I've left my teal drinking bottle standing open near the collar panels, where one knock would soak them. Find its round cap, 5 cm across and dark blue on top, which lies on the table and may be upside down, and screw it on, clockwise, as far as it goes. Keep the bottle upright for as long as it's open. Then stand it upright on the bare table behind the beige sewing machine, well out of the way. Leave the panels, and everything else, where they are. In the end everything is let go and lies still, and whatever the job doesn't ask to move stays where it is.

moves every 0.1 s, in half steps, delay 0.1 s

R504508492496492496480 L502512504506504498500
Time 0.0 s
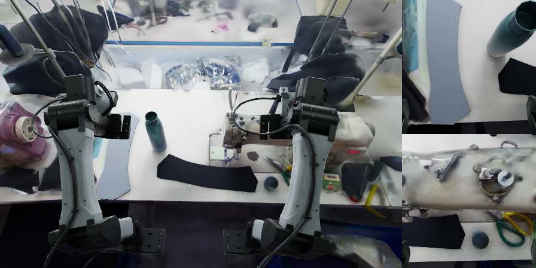C558 R557652352501588547600499498099 L429655354499589546600502497098

R505516482492486494480 L504526508512508495500
R508528468483474489490 L511540511522516491500
R510536455479464485500 L515540517531522488500
R509538449477458483500 L517536527539528486500
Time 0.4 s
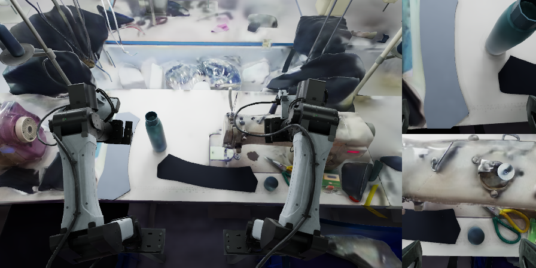C558 R559656349502591541600495506079 L429665353504588548600499494098

R507538446477454483500 L522532535545530486500
R507536446477452483500 L522530541547532485500
R507536444477452481500 L524528541547534485500
R509536443477452481500 L524522543549534485500
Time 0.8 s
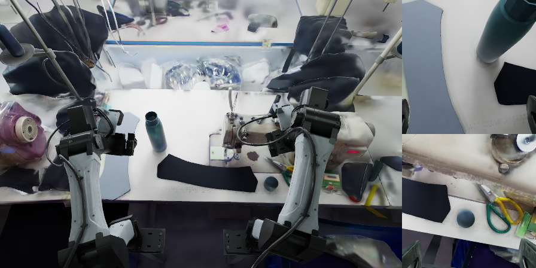C558 R561663342501595530596490527079 L431676355516579559598492483098

R509538443475452481500 L524520541549534485500
R511538447477452481500 L524520539551534485500
R511540449477450483500 L524518537551534487500
R510544459479448487500 L524516535553534487500
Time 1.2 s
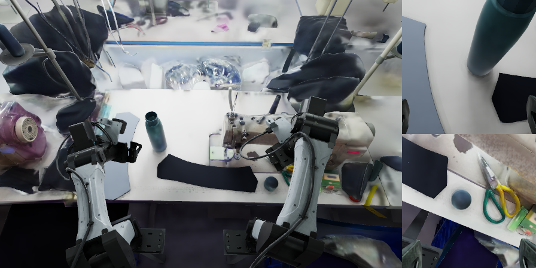C558 R563670335504598519586487549079 L434686359530567568595487470098

R508546468479446489500 L524514535553534487500
R505548482484446493500 L522514533553534487500
R506548492486444497500 L522516533551534487500
R506548498488444499500 L520514529551534489500
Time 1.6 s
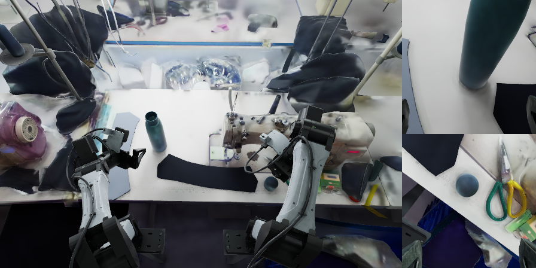C558 R564678331504599510571490570079 L436695362544552574589486457098

R504548500488444499500 L519510527552532491500
R502552500488444501500 L517504525550530491500
R502552500488446501500 L517502523548528493500
R504554500486446501500 L513498521546526494500
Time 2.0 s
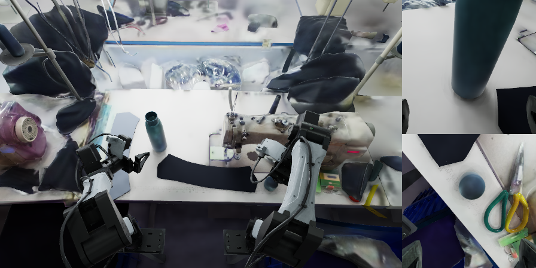C558 R564686332502600505551494586079 L439703365555537575583487446098

R504556500486446501500 L513498517542524494500
R504568502488446501500 L511494513540522494500
R504572504492448500500 L511492511536520496500
R502560504494458500500 L508486508530516496500
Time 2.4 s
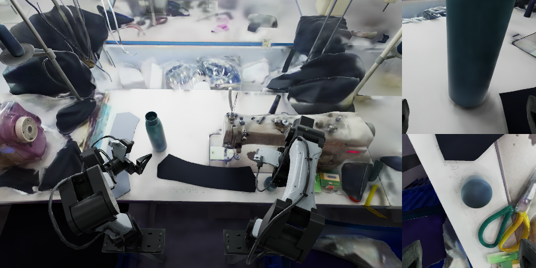C558 R565697332501600499528501596079 L441708367562525574578491438098

R504548508498466500500 L506484504526514499500
R503540510500472500500 L506484502520512499500
R500540506498476500500 L506490498516510497500
R500536502496480502500 L506492496512510495500
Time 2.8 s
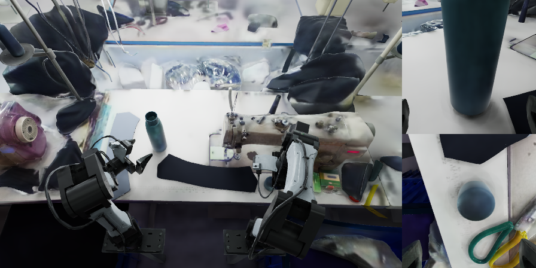C558 R566704333502600499515500599079 L441707369565518574575497434098

R500530500496484502500 L506496496510508495500
R498524498498486502500 L506494496508508496500
R496522496496488502500 L506496496506508496500
R496520494496488502500 L506496494506508496500
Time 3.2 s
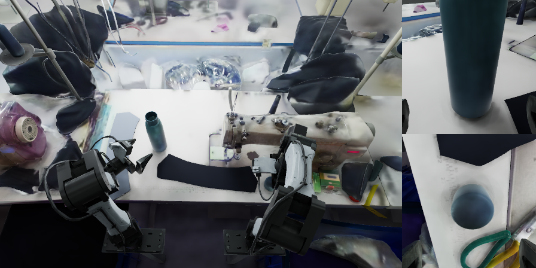C558 R566708334502600500509500600079 L441707369566515573574498433098

R496520494496488502500 L506498494504508496500
R496520492494490502500 L506498494504506496500
R496514492494492502500 L506498494502506496500
R496508492494496504500 L506498494502506496500
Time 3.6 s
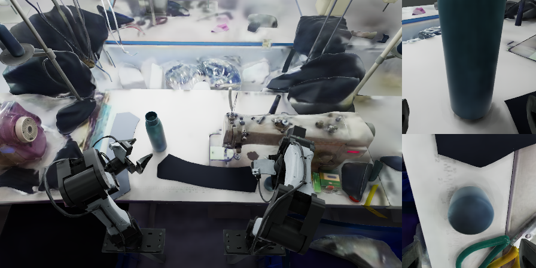C558 R566710335503600501505499600079 L441707369567514573574499433098

R493506490494496504500 L506498494502506496500
R493504488494496504500 L506498494500506496500
R491504488492496504500 L506498492500506496500
R491504486492498504500 L504498494
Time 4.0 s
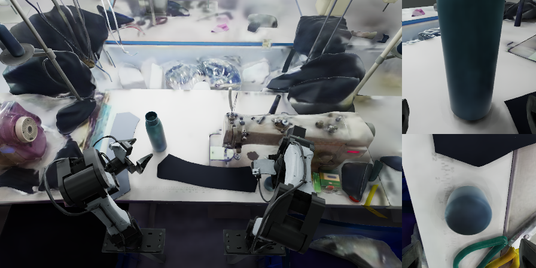C558 R567711335503600501504499600079 L442707369568513572573499432098

R491504486492498504500 L502500496
R493502488494500502500
R493502490
R496502494
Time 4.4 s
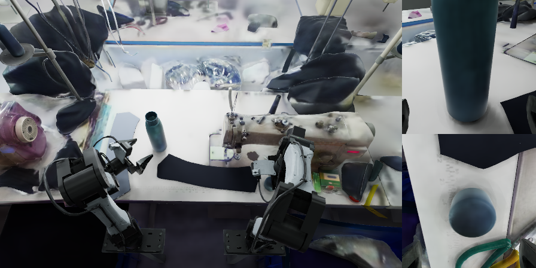C558 R566711334502600499503501600079 L442707368569512571572499430098

R498500496
hold
hold
hold
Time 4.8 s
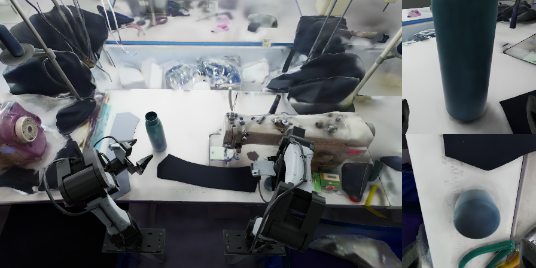C558 R566711333501600498503502600079 L442707368569512571572498430098

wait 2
R500514506 L511502515
R500528508 L523504527
R503544510 L534504544
R505550518 L541498554506496504500
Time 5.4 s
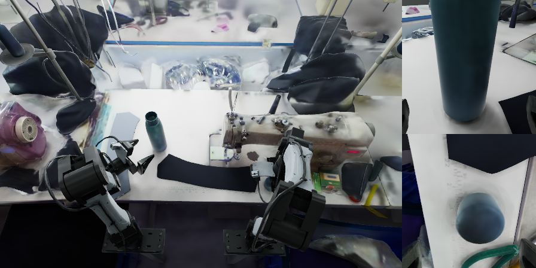C558 R565714332500600495503505600079 L445710370571513569570494429098

R507550526508500498500 L533492554508494506500
R500500500500500500500 L500500500500500500500
R500500500 L500500500
R502482504 L500500496
